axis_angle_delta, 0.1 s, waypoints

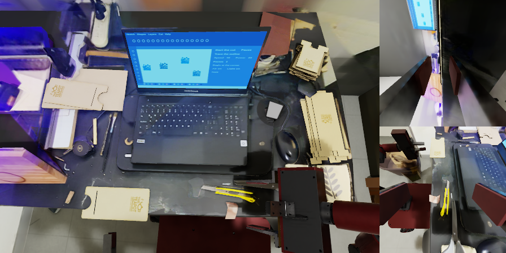R 255 -59 178, 0 70 -71, 100 1 1, 91. L 117 337 -3, 99 13 -1, -1 0 -100, 26. Camera 285 59 717, 26 7 -96, 6 -100 -6

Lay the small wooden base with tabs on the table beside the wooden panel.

right position: 13.4 -5.1 -2.0; rotation: -0.22 0.18 -0.96 26.3; gripper: 9.2
left position: 0.0 0.0 0.0; rotation: -0.52 -0.80 0.30 0.2; gripper: 2.6
